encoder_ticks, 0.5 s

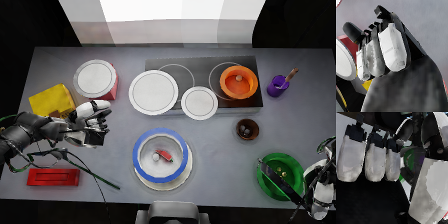R joints -66 -36 64 52 -49 -66, 146 -368 131, -64 72 -26, -18 20 96, 15, tips 44 93 65, 46 50 70, 26 75 5, 39 74 -10, 51 73 -28. L joints 34 -41 61 -20 39 -74, 440 212 144, 81 -56 -16, -13 9 -99, 25, tips 19 -97 76, 19 -46 77, 18 -73 13, 35 -73 3, 51 -72 -7. Camera 150 -8 870, 36 4 -93, 2 -100 -4
1295,1639,2781,2639,1488,1292,15,44,93,65,46,50,70,26,75,5,39,74,-10,51,73,-28,2435,1579,2737,1815,2495,1210,25,19,-97,76,19,-46,77,18,-73,13,35,-73,3,51,-72,-7

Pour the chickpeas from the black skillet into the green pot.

1243,1549,2934,2771,1372,1168,0,44,92,65,46,50,70,26,75,5,39,74,-10,51,73,-28,2435,1579,2737,1815,2495,1210,28,19,-96,76,19,-46,77,18,-73,13,35,-73,3,51,-72,-7
